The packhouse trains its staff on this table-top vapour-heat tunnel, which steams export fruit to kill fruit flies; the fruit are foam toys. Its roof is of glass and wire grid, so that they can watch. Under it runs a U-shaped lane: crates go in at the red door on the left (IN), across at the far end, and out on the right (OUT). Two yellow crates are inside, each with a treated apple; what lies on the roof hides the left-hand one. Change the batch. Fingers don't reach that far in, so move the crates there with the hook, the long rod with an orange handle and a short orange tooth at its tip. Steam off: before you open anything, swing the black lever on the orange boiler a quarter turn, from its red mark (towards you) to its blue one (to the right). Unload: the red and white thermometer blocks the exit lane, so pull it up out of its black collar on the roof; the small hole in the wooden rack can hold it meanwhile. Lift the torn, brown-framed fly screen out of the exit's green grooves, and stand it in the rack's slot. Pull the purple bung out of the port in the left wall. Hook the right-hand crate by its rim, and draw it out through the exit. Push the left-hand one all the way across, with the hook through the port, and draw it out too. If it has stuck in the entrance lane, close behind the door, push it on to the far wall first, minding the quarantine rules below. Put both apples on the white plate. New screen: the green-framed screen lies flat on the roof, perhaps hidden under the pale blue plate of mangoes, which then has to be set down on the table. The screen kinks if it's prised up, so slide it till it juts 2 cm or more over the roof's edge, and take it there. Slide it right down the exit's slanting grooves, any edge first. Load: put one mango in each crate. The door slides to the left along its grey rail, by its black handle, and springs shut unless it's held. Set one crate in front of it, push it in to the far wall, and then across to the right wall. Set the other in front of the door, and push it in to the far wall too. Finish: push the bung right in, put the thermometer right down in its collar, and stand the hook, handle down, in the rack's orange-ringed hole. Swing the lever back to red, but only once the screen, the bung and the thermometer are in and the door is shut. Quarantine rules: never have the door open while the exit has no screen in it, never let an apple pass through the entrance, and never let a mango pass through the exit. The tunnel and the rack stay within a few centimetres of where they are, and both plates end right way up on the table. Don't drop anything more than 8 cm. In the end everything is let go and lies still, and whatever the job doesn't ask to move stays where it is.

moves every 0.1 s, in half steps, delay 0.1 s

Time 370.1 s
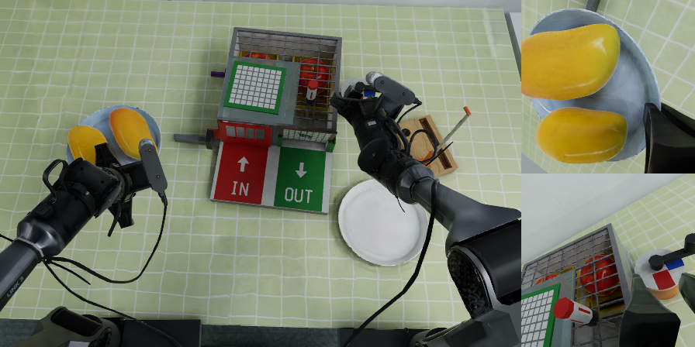C567 R545678367507548588588539472040 L428685322489592537532539413003

R531500445508526494500 L447560470497482503498
R539506436503528490500 L447564470497482503498
R538508440502524489500 L453558475497484503498
R539514439497522485500 L464554480497488503498
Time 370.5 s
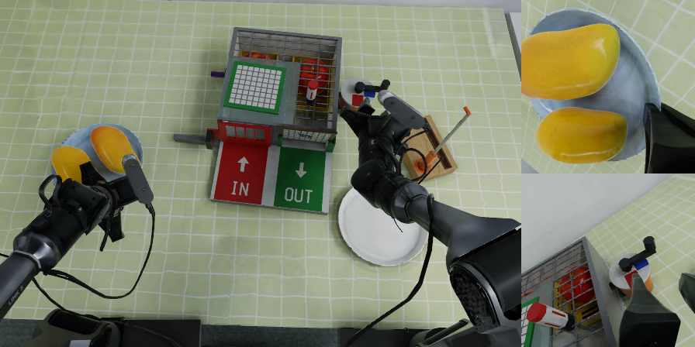C567 R552679359524544587583537458040 L420694318486592536540539417003

R540518434494520482500 L472554484497492503498
R543522431494520479500 L477558483495494503498
R544524430490518475500 L482558484493496502498
R546526428487516473500 L486556485493496502498
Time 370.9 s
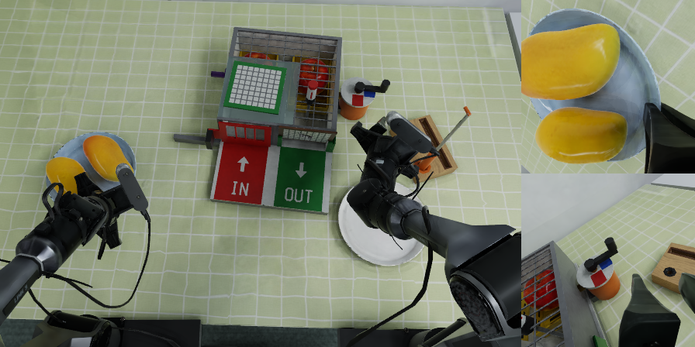C567 R560682350540542581579528446040 L417700317485592537543540419003

R542526433485512474500 L490552487493498502498
R536524439484510476500 L490546487492498503498
R529520448487506478500 L490542487492498503498
R522516456487504481500 L492536485492498503498
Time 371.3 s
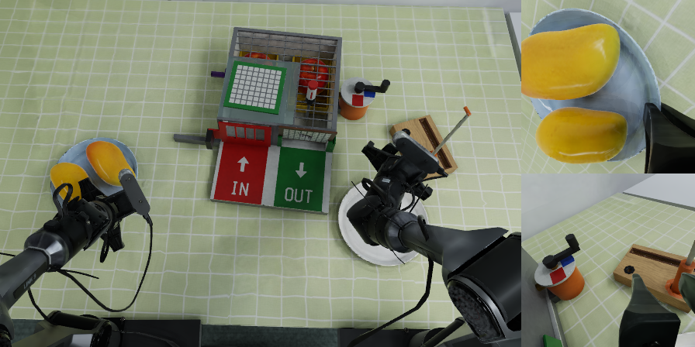C567 R568685341553542574577514437040 L417706317484592537543540419003

R517516465489502482500 L492534485493498502498
R513514469489500485500 L492530482492498503498
R507512477491498489500 L492526482492498503498
R504512480491498489500 L492522482492498503498
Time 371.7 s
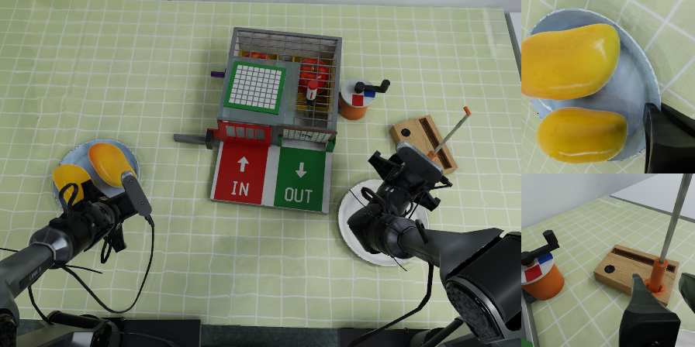C567 R571686337558541571575507434040 L417708318484591537543540419003

R504512480492498491500 L492520482492498503498
R505512478491498489500 L492518482492498503498
R504512477491498489500 L490518481492498503498
R504512477491496489500 L491518479490500502498
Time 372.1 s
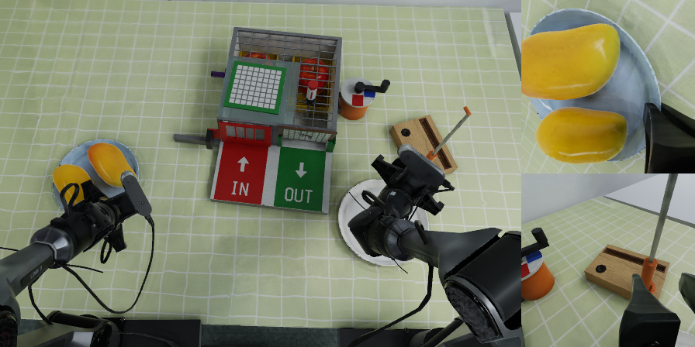C567 R573687335561540569574504432040 L417708318484591538543541420003

R503510481491496492500 L493516481490498502498
R499510486492496493500 L495514485493498502498
R495508490494496495500 L496512486494496500498
R494506492495494496500 L496510486494496500498
